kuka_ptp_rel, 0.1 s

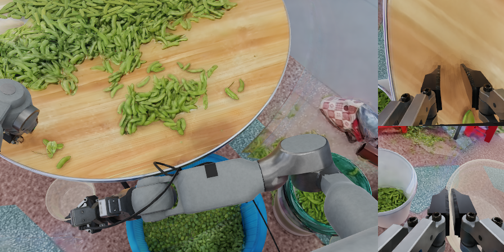R joints -10 82 -61 86 36 -27 -1, 386 334 -63, 25 78 -58, 96 -11 27, 7. L joints 151 42 -105 -76 -155 15 -67, 629 389 12, 27 23 -93, 65 -76 1, 22. Camera 111 80 830, 44 -15 -89, -31 -95 0

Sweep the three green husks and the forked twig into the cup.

R: GRIP(0.0)
L: PTP_REL {A1 -0.16, A2 -0.29, A3 -0.10, A4 -1.29, A5 -0.10, A6 -0.93, A7 -0.67}
L: GRIP(22.1)
